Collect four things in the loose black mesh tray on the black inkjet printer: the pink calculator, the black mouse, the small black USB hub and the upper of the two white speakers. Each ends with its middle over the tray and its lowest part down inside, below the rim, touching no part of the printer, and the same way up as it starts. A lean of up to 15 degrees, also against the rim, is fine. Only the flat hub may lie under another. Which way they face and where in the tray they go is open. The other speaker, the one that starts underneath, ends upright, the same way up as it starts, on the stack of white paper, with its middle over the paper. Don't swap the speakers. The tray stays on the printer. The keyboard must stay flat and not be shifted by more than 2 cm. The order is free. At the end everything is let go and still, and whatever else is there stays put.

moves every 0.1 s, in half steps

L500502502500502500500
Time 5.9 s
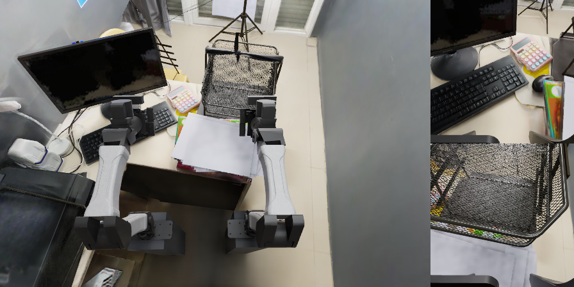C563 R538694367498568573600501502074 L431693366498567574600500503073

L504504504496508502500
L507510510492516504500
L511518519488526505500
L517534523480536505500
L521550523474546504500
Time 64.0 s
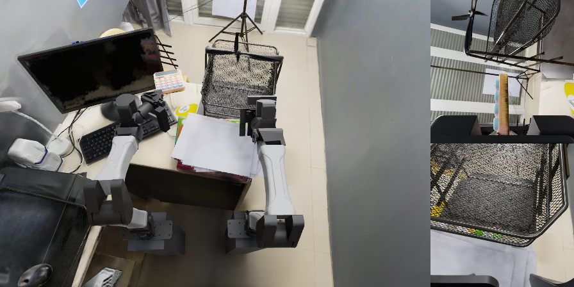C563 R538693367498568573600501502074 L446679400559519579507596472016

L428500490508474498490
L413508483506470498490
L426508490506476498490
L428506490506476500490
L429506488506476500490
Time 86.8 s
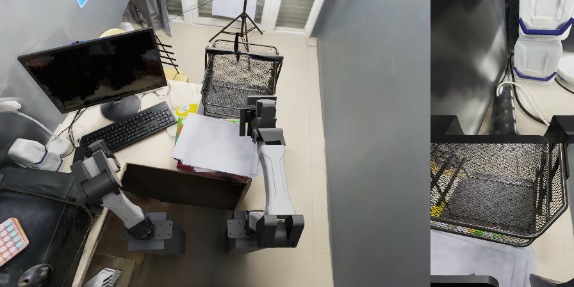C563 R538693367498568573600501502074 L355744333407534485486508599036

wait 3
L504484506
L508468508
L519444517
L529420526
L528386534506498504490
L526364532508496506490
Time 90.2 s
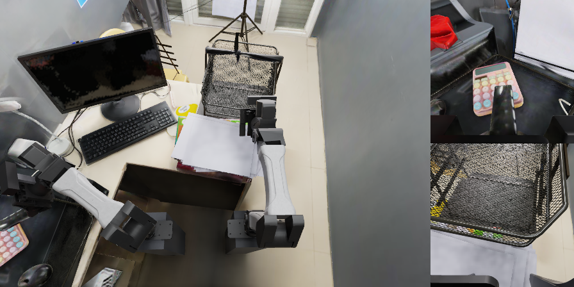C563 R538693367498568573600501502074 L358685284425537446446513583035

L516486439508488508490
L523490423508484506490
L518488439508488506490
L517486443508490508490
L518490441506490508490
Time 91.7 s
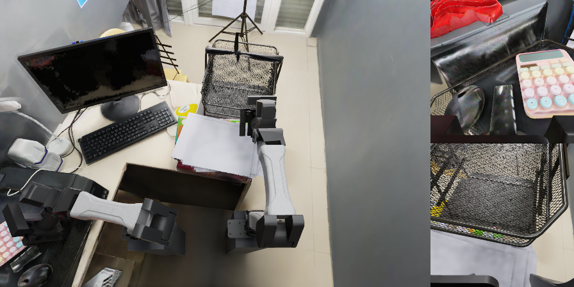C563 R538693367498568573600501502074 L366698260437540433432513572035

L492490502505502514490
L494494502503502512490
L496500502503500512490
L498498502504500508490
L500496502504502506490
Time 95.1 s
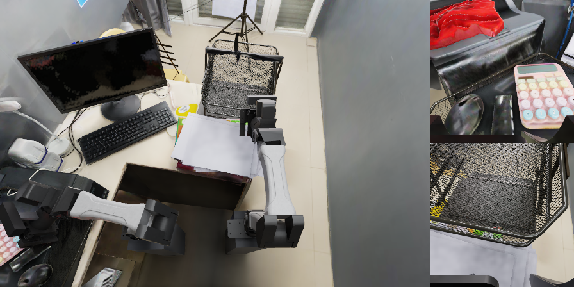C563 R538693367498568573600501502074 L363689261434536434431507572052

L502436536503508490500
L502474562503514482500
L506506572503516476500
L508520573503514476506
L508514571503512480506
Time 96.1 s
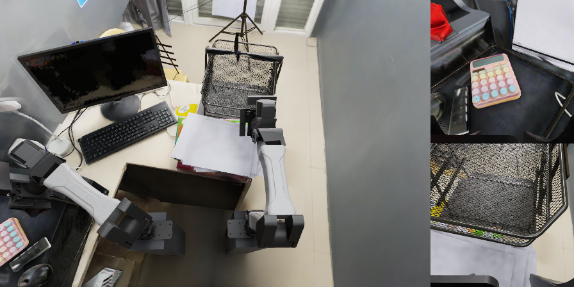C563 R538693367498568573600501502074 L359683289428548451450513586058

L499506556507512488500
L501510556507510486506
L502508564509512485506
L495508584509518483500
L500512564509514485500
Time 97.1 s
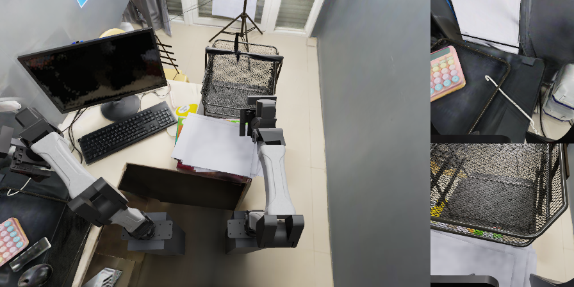C563 R538693367498568573600501502074 L354685317427560468469513594064

L504514566507516480506
L497508586509520481505
L502512566507516484500
L504516562505516480500
L504514566505518478500
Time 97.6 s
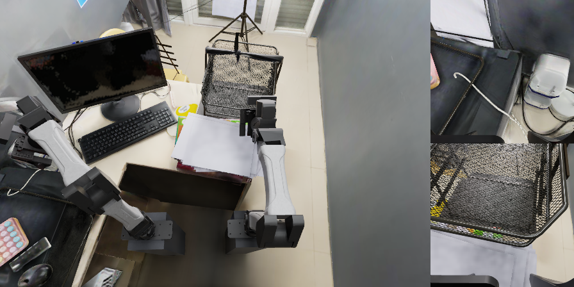C563 R538693367498568573600501502074 L352686330429566476479512597069

L497512584507522478500
L501532586508526468505
L505550576506530460505
L511566553507530452500
L516576535507532448500
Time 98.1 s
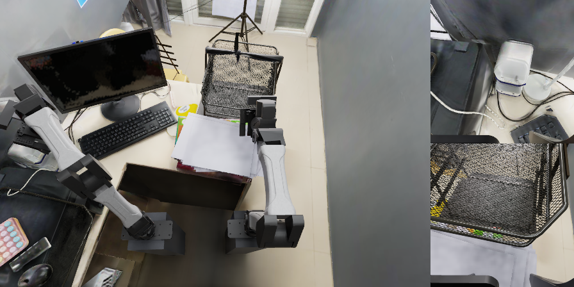C563 R538693367498568573600501502074 L350692346438578491495508600073

L515582513507530444500
L512582505509528444500
L504588504511526451500
L502590506511524455500
L502572506508520466500
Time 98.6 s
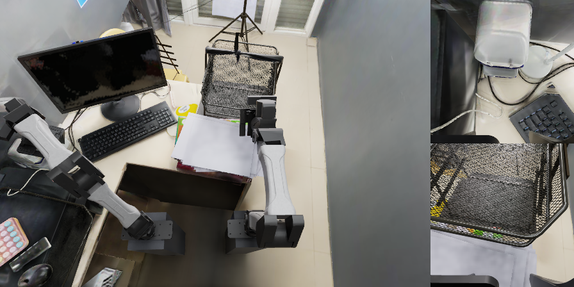C563 R538693367498568573600501502074 L349707345462592500509504599073

L492566508507514476500
L486558507507510484500
L480552505507506490500
L478548503504504492500
L482540501504504492500
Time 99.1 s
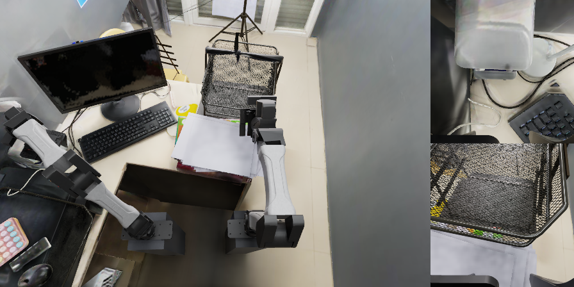C563 R538693367498568573600501502074 L347715346468595503514501599073

L484534501504502494500
L488532499502502494500
L488532497502502494500
L488534497500502494500
L488534495500500494500
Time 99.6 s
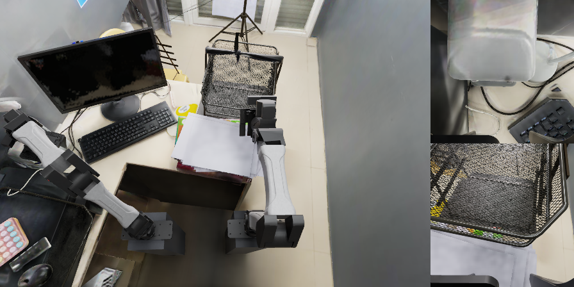C563 R538693367498568573600501502074 L344718346468595504515501599073

L488534495500500494500
L492530494500500494500
L494526494502500494500
L498522494502500494500
L500518496502500494500
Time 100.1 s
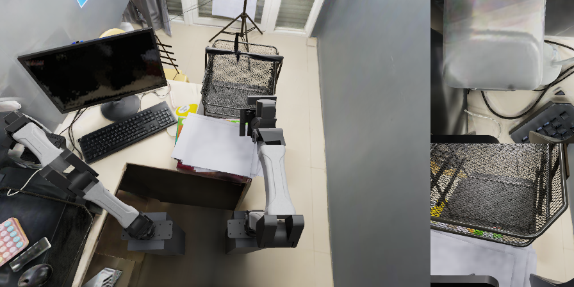C563 R538693367498568573600501502074 L343721346469595504515501599073

L500514498502500494500
L500512498
L500512496
L500512496
L502510498
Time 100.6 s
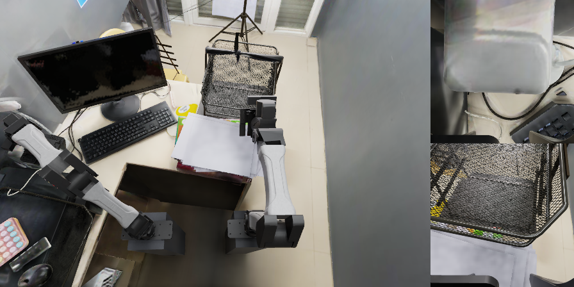C563 R538693367498568573600501502074 L343722345470595505514500599073

L502506500
hold
hold
hold
L488500497498504494500
L474504494497506488500
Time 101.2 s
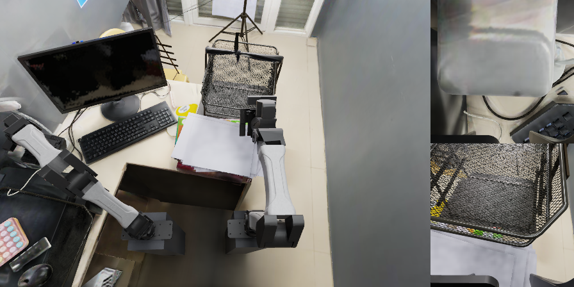C563 R538693367498568573600501502074 L342723346472596505515499599073

L466508494497506486500
L473508486495504486500
L497500484495504488500
L507498488496504492500
L508498494498504494500
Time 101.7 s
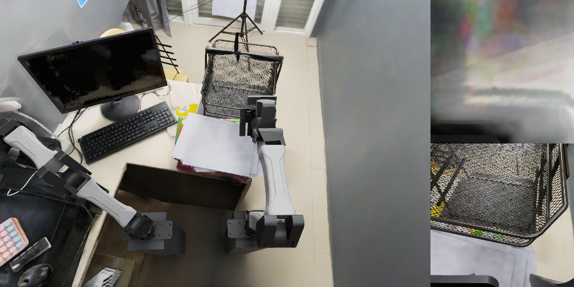C563 R538693367498568573600501502074 L336726345478597504517500598073

L502502498
L498506498
L498506498
L494506498
L492508500
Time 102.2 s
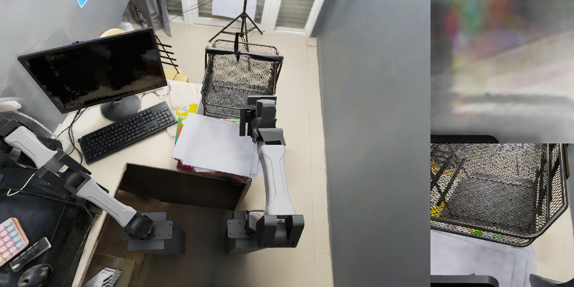C563 R538693367498568573600501502074 L336728345479598504518500598073

L492510500
L494508498
L496504498
L498504498
L498504498
L498504496
L498504496
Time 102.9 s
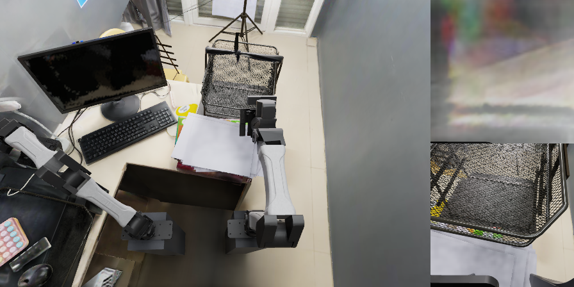C563 R538693367498568573600501502074 L336729345479598504518500598073

L498502496
L500504496
L500502496
L500502496
L500502496
L500502496
L500502498
L500502498498498498460
L502502498498498498460
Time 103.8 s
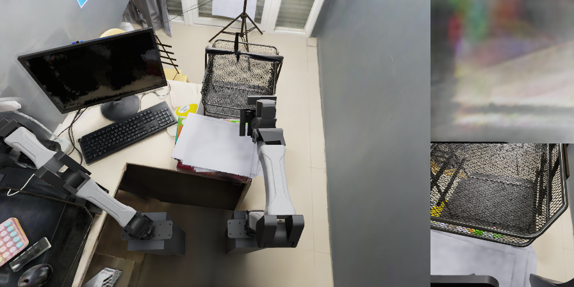C563 R538693367498568573600501502074 L335729345479598504518500598059

L502502498500498500460
L500504502500500500460
L500504502500500500460
L500504502500500500460
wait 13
L504490502
L508478502
L512466505500500502490
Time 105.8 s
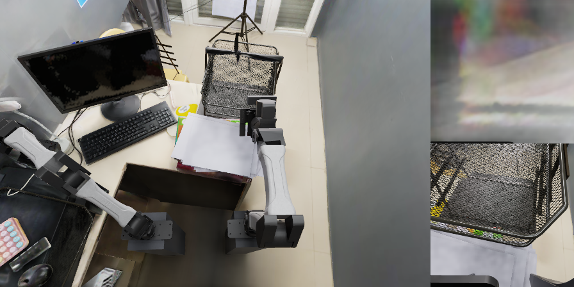C563 R538693367498568573600501502074 L335728344479598504518500598058

L516454505
L528442506502500506490
L538430504503500512490
L560418502505500520490
L580402501506502526490
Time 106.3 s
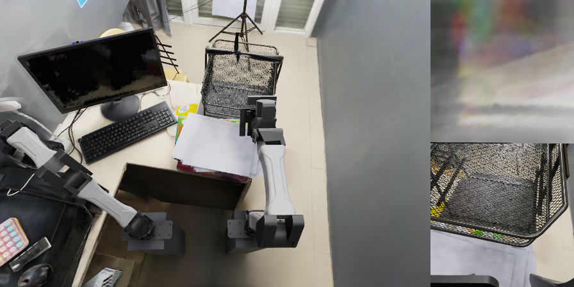C563 R538693367498568573600501502074 L340728343481598502517501599058

L556404507508502529490
L539380516514502537490
L527362516517502543490
L542340505517504543490
L528356500516502537490
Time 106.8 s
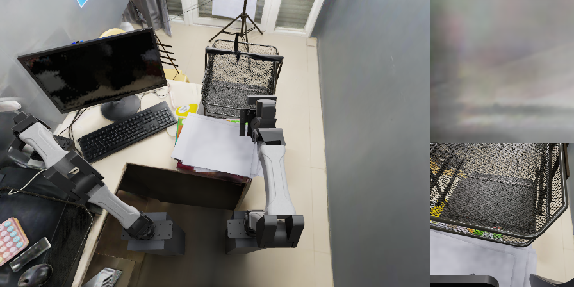C563 R538693367498568573600501502074 L355716343473596504520502598058

L538346498516504535490
L551352481512504531490
L568342466508506529490
L554362469508504527490
L543378450511502525490
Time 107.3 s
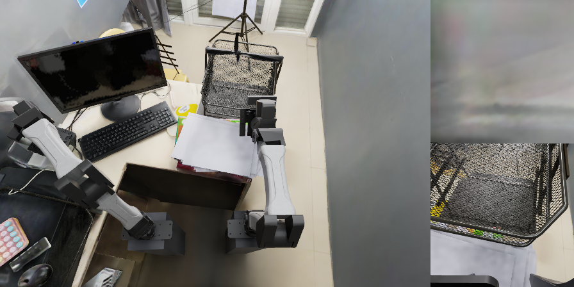C563 R538693367498568573600501502074 L364700341465594507524501597058

L532400434509500523490
L533414416507500520490
L534426402505500518490
L530434398505502518490
L528440400507504516490
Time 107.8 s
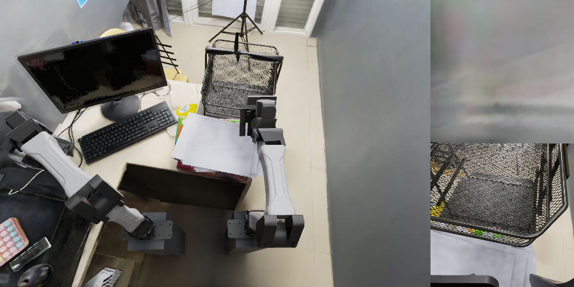C563 R538693367498568573600501502074 L370692325461592507522502598058

L522446433507506514490
L524450437507508514490
L526454435507510516490
L531458420507512514490
L520452437509508519490
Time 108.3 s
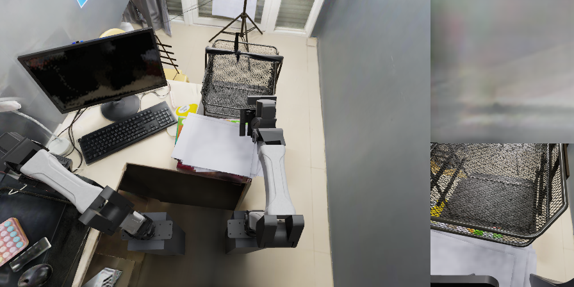C563 R538693367498568573600501502074 L374691310462592506521502598058

L520452439509512521490
L524460437507514518490
L529466426507514518490
L517462443507512520490
L519462445507516520490
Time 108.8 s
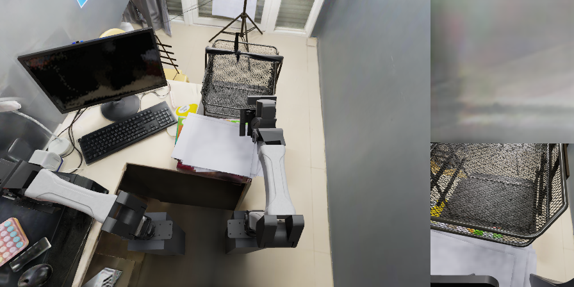C563 R538693367498568573600501502074 L377691295461592508521501598058

L521468443505518520490
L526474427505518520490
L521470447503516520490
L519472451501520518490
L519478455501524516490
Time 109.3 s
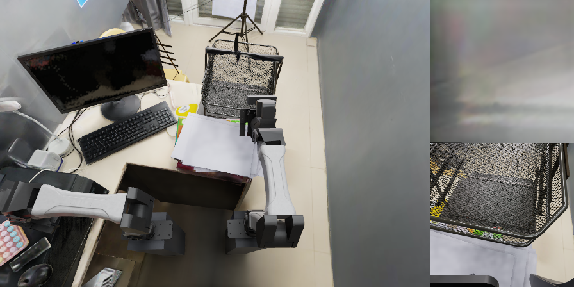C563 R538693367498568573600501502074 L380692282461591510523499597058

L523484445501520512490
L522480459499518514490
L517488487496520504490
L512498503494520498490
L510502507492516494490
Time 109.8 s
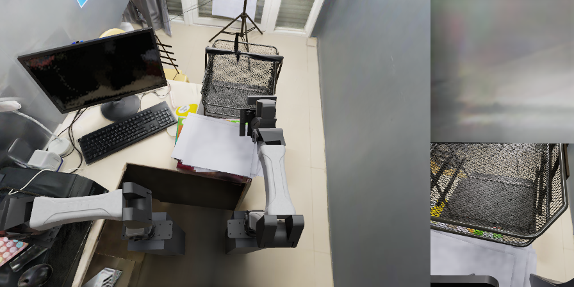C563 R538693367498568573600501502074 L383695274465593511526498596058

L508506504492510492490
L506502502490508493490
L506496500490506497490
L504492500492504500490
L504492500494502504490
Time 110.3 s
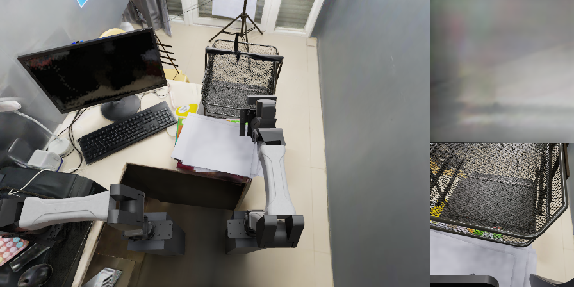C563 R538693367498568573600501502074 L383700274478597510530497595058

L504492500496502508490
L504494502495502510490
L504494502495502510490
L504494502498502508490
L504494502498502506490
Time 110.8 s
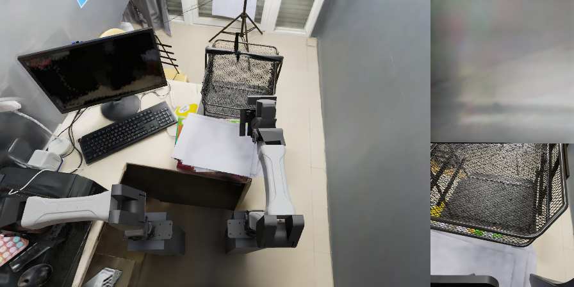C563 R538693367498568573600501502074 L383701274477597508530499595058

L504494502
L504494502
L504494502
L504494502
L504494502
L504494502
L504494502
L504492502
L504492502
L504492502
L504492502498502506490
L504492502498502506517
L504492502498502506517
L504492502498502506517
L500500500500500500500
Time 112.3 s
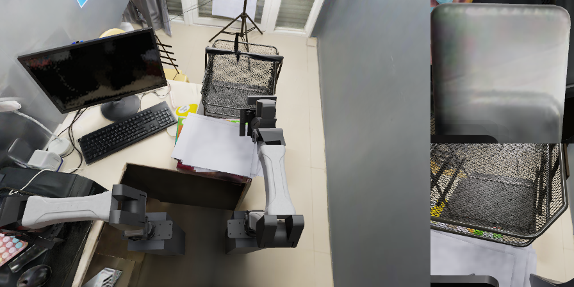C563 R538693367498568573600501502074 L383700275477597510530498595074

L500500500
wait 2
L506488496500500504500
L514476495502500508500
L520464495505500518500
L526452496506500526500
L534438500508502541500
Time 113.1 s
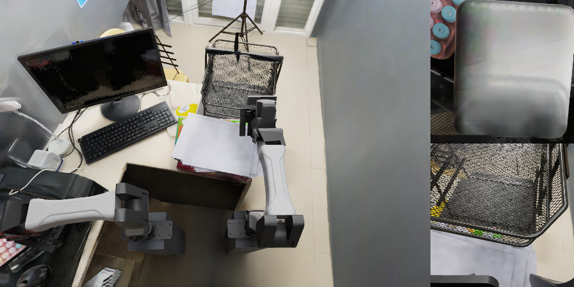C563 R538693367498568573600501502074 L384698273471595511527497596074

L535428510511506551500
L535424520513510555500
L530424530515512557500
L516442559511522543500
L505456584508528529500
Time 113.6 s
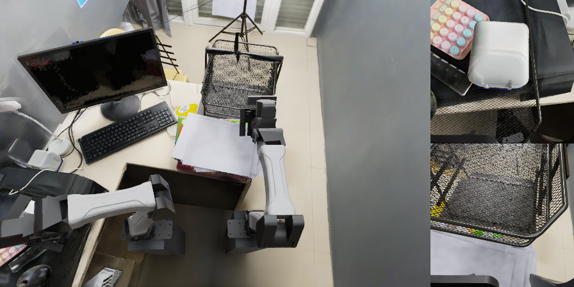C563 R538693367498568573600501502074 L390689274447583517527498596074

L496466602505534518500
L496472572505518514500
L493474558501504512500
L487476557499498510500
L481476577500502508500
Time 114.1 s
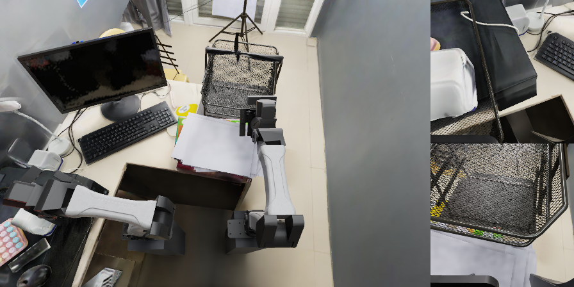C563 R538693367498568573600501502074 L388688295452582531548496587074

L483474553501496510500
L473470546501486512500
L467464550501480514500
L462464568501482514500
L467462552503482514500
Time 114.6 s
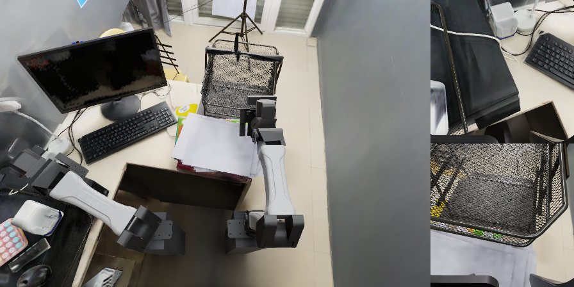C563 R538693367498568573600501502074 L383690309456585528548496588074

L463462548505478514500
L463460552505476514500
L456462567505476512500
L467464556507482512500
L465464554507480512500
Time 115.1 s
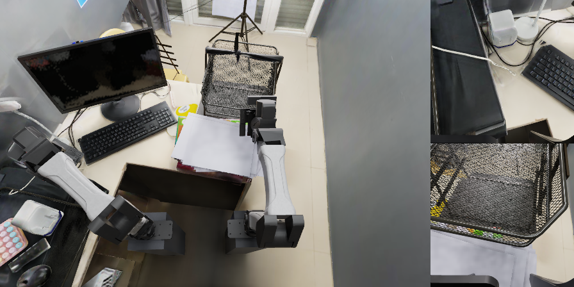C563 R538693367498568573600501502074 L377692320455587521540498592074

L465460556507480510500
L460458572505480510500
L473464554506484508500
L477468551504482506500
L475468551504482504500
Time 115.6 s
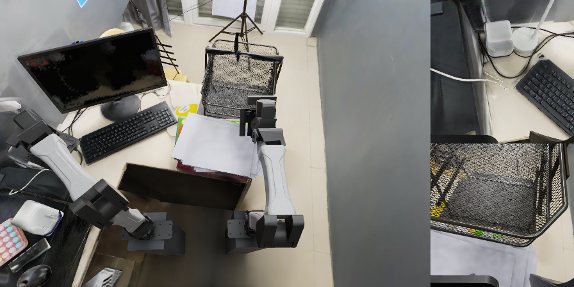C563 R538693367498568573600501502074 L369693333454588515530499595074

L466464566504480504500
L481470549504486504500
L490490539500486496500
L494504534499486488500
L485512543497484484500
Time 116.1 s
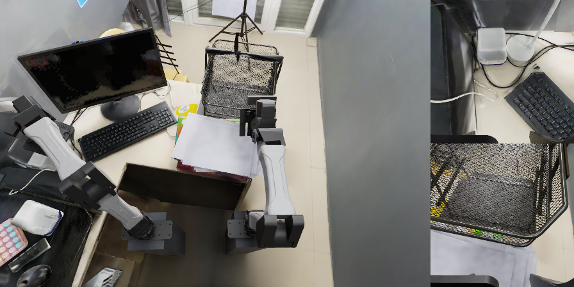C563 R538693367498568573600501502074 L361697345458590510521499598074

L494534534497488478500
L509548519496492472500
L520540505498494472500
L514540501500496472500
L506544496502496472500
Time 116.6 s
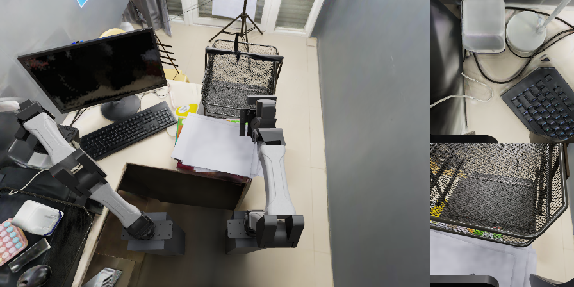C563 R538693367498568573600501502074 L361712349476597501515502599074

L502544496502496472500
L496548494502498474500
L490552493501502476500
L492530498503504482500
L486522497505504488500
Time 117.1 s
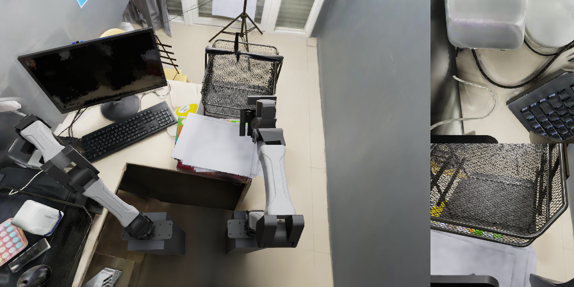C563 R538693367498568573600501502074 L358728346495600497511504599074

L482512499506506492500
L478506503508506496500
L474502504508506498500
L477490509510506503500
L479484511510506505500
